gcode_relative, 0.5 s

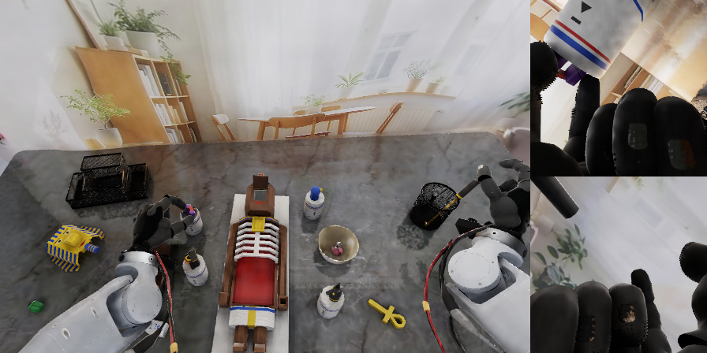R 535 -496 231, 93 25 27, -26 97 1, 38, tips -21 -127 217, -6 -167 203, -6 -114 116, 1 -118 100, 4 -112 83. L 536 176 78, 50 -84 -21, 86 51 0, 27, tips -14 148 196, -5 176 187, -14 134 98, -5 130 90, 3 129 80. Camera 98 -12 714, 66 -1 -75, -1 -100 0

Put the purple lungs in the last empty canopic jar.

T1 G91 G1 X0.0 Y0.0 Z0.0 A0.0 B0.0 C0.0 S40.0
T2 G91 G1 X-0.4 Y0.1 Z-0.6 A0.0 B0.0 C0.0 S43.2
T2 M100 (thumb) -8.9 -7.1 2.8
T2 M100 (index) -6.8 10.8 4.3
